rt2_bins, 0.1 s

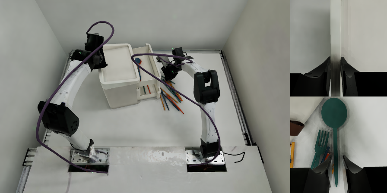R 508 -135 23, 30 46 -84, 83 -56 -1, 16. L 415 254 262, 69 18 -70, 25 -97 0, 15. Camera -175 12 950, 50 0 -87, 1 -100 0

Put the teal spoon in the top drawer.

0 127 129 126 128 128 128 210 128 128 128 128 128 128 255
